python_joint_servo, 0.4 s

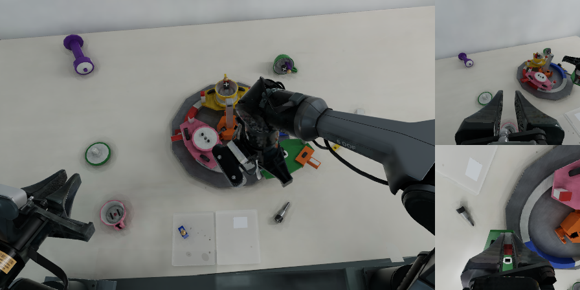R joints 44 109 -71 -5 63 -71, 250 -80 82, -2 -9 -100, 88 47 -6, 10. L joints -14 17 -18 3 31 -4, 174 247 238, 87 -27 -41, -31 -95 -2, 20. Camera 2 0 695, 43 2 -90, -4 -100 -4
right.servo_j([0.765, 1.896, -1.247, -0.082, 1.107, -1.243])
right.gripper.move(0.010)
left.servo_j([-0.251, 0.304, -0.306, 0.053, 0.548, -0.064])
left.gripper.move(0.020)

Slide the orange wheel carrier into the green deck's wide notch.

right.servo_j([0.829, 1.933, -1.318, -0.216, 1.112, -1.447])
right.gripper.move(0.000)
